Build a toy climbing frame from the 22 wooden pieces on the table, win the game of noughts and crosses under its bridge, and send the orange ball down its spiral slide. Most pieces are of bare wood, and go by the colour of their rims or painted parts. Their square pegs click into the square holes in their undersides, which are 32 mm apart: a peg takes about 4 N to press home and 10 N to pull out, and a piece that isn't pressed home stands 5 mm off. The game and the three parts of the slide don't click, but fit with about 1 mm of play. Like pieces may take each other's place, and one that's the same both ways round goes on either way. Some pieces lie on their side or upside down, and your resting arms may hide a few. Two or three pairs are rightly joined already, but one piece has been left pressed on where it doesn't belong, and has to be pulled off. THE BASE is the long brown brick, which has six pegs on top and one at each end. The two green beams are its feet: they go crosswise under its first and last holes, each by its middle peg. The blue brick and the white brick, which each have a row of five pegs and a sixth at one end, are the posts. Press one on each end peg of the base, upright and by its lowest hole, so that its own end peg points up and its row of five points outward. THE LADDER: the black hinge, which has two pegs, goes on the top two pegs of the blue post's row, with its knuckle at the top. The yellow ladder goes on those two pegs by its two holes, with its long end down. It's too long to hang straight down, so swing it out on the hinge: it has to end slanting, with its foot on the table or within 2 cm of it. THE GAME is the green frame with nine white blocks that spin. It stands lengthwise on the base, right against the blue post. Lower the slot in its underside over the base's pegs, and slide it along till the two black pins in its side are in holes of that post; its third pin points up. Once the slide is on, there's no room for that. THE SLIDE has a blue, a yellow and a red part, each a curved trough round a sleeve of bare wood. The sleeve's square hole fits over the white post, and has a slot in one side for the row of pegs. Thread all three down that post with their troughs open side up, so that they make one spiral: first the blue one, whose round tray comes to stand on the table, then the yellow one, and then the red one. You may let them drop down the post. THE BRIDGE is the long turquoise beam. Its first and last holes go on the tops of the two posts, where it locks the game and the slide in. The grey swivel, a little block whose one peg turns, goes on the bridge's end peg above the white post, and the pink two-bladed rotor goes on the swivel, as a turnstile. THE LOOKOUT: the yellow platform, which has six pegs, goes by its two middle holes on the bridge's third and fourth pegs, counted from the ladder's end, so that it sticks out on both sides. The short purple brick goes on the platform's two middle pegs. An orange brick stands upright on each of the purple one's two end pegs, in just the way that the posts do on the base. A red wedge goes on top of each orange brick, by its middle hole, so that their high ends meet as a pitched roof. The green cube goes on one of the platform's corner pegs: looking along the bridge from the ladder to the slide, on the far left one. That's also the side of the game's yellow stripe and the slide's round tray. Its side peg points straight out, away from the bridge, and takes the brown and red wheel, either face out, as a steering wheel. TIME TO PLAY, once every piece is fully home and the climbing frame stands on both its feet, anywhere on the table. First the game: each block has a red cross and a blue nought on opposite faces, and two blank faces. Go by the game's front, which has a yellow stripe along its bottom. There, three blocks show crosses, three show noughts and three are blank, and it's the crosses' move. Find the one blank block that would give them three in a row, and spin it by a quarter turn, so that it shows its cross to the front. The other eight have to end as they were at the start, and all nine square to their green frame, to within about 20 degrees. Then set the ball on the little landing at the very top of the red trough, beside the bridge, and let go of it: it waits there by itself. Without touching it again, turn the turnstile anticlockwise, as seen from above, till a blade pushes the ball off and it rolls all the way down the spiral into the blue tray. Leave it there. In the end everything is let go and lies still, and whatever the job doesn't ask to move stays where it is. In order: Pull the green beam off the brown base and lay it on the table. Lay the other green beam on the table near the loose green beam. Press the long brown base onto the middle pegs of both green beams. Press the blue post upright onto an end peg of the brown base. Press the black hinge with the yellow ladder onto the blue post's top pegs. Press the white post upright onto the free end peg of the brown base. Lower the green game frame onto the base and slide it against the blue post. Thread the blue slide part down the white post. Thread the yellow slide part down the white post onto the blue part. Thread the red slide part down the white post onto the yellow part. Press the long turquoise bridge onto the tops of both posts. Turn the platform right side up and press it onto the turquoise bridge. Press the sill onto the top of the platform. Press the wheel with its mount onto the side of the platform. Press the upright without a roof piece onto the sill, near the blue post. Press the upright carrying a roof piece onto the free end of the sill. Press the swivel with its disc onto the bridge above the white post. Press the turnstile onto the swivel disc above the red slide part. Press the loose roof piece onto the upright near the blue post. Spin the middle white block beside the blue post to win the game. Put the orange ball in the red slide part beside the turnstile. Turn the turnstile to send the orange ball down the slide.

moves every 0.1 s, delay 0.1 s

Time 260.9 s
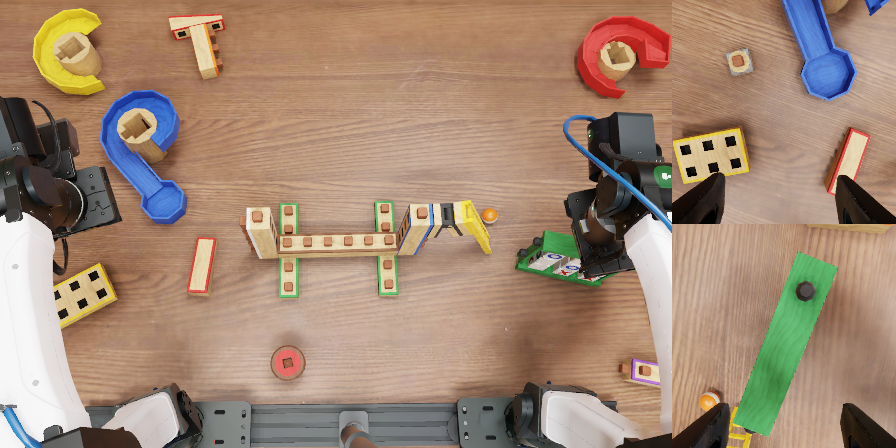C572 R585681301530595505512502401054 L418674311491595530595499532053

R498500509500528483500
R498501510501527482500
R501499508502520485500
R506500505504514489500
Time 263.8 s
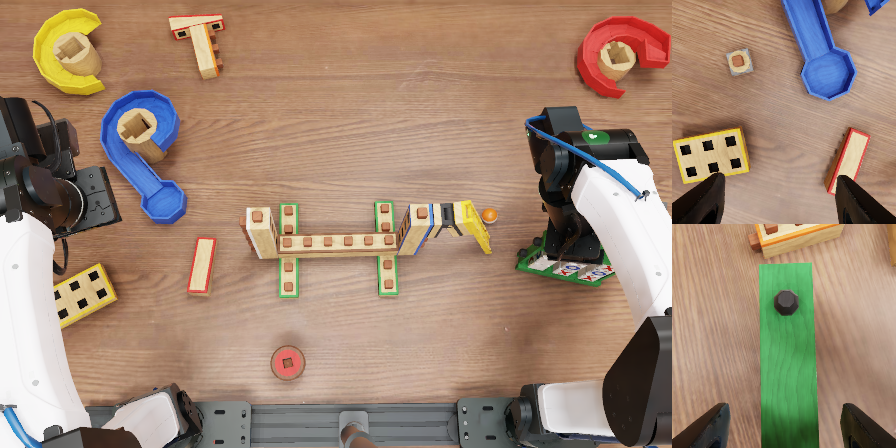C572 R588692304548587489475502403054 L418674311491595530595499532053

R505509497497497500500
R504507497498497500500
R504507498498497500500
R505507498498498500500
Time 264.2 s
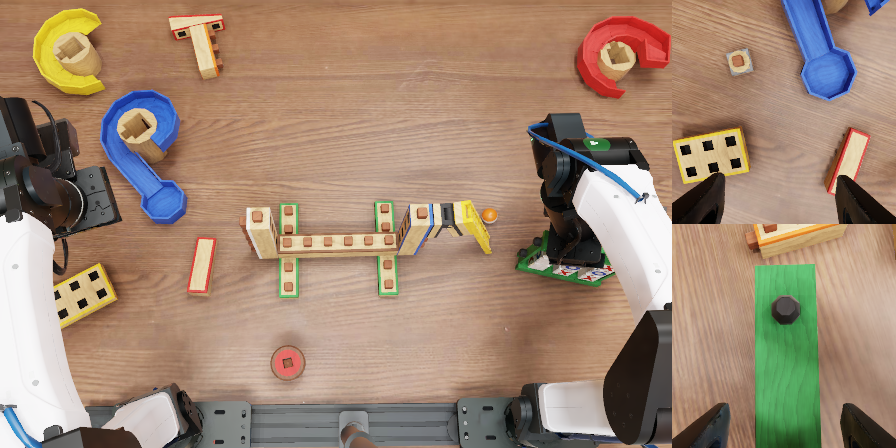C572 R589695303548587489476501403054 L418674311491595530595499532053

R506507498
R506508498
R504506498498497501500
R502503498498497501500
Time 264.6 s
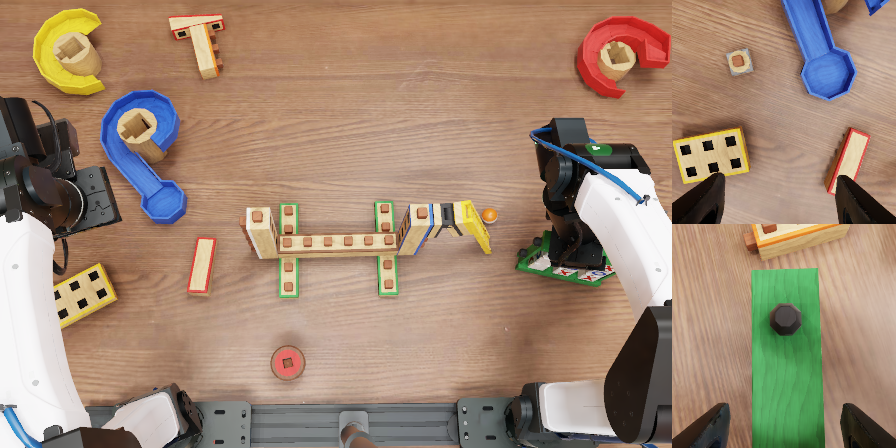C572 R591697303548587489476501403054 L418674311491595530595499532053

R501501499498497501500
hold
hold
R500501499499499500460
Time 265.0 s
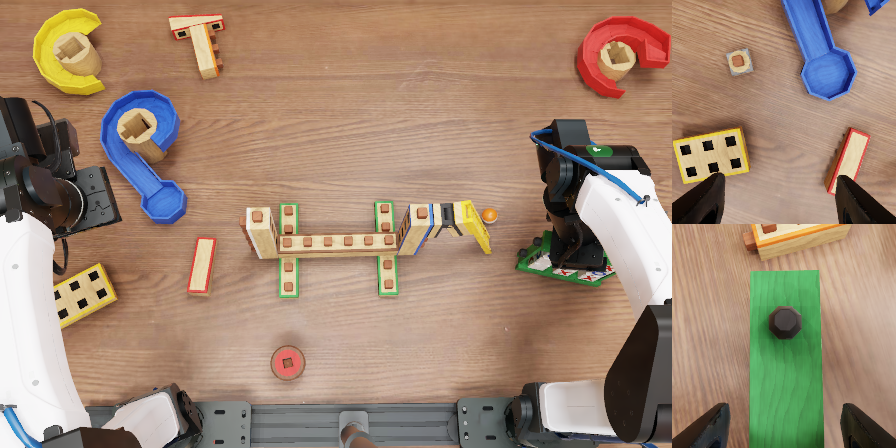C572 R591698303548587489477500403054 L418674311491595530595499532053

R500501499499499500460
R500501500499499500468
R500501500499499500471
R500501500499499500471
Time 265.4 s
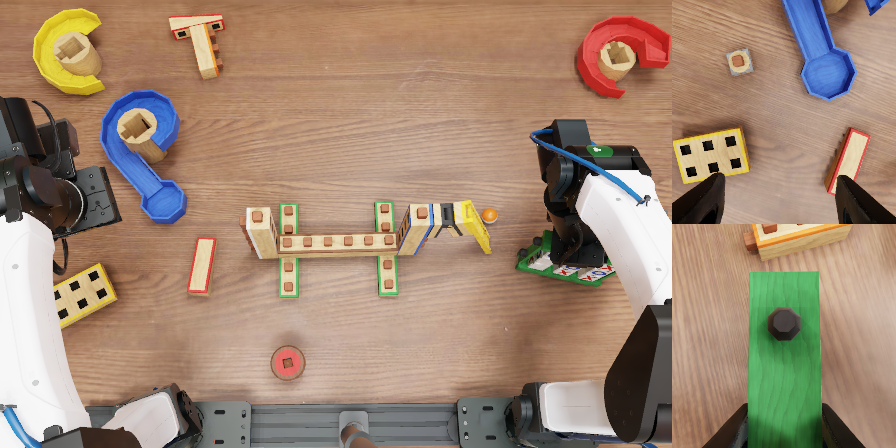C572 R591698303548587489477500403030 L418674311491595530595499532053

R500501499499500500471
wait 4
R500482502502500500490
R500464505505500500490
R495453526512493500490
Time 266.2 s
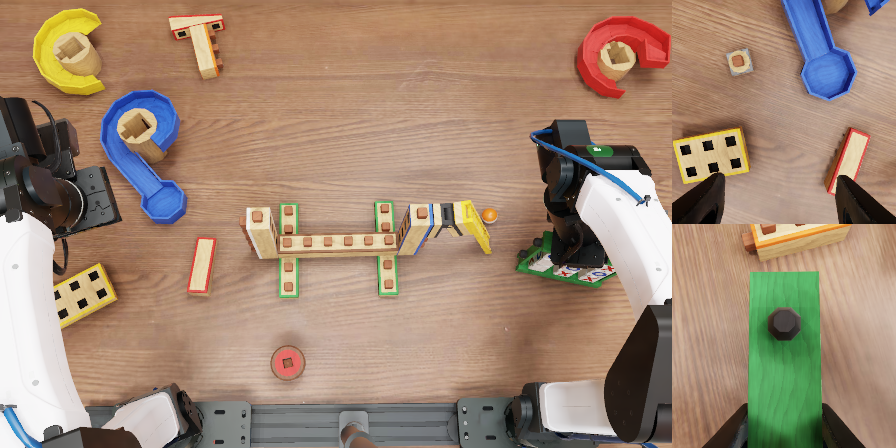C572 R591697301548587486478497402030 L418674311491595530595499532053

R491447552522487500490
R488446559524482500490
R486447558523479499490
R484444555522479498490
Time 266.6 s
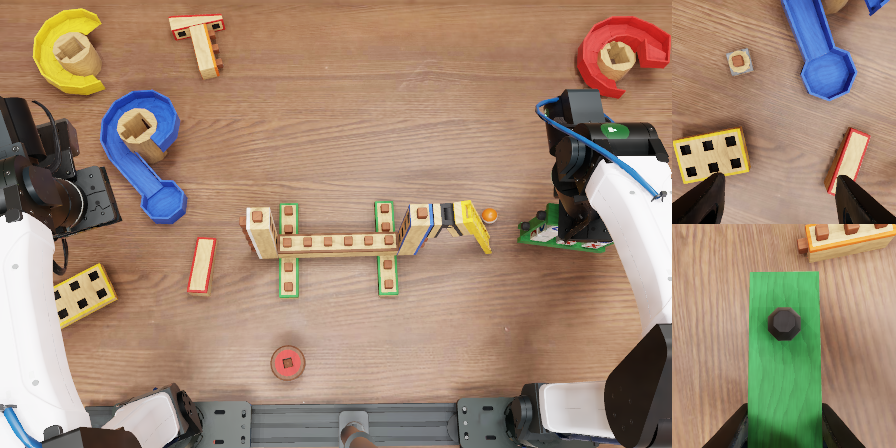C572 R589687313548588503489509401030 L418674311491595530595499532053

R483441552521478497490
R479439550521477498490
R477440547519476498490
R474443543517476497490
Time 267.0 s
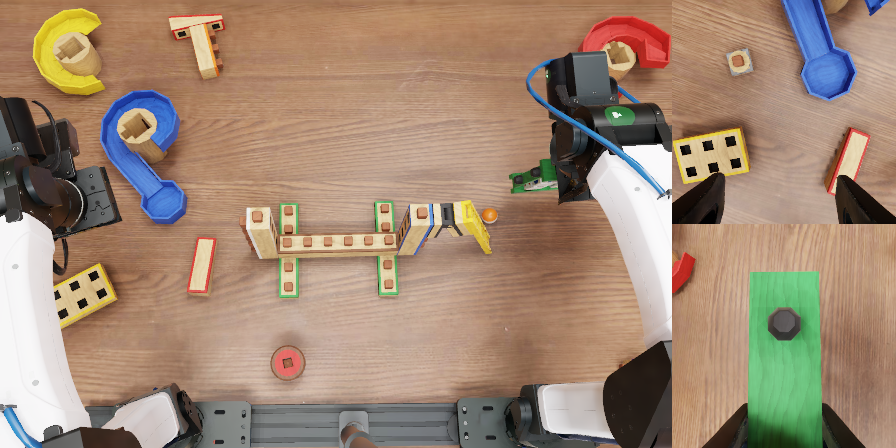C572 R585676329545585527511525404030 L418674311491595530595499532053

R472445541516475497490
R470450537513474496490
R468454535511474496490
R466460531508473496490
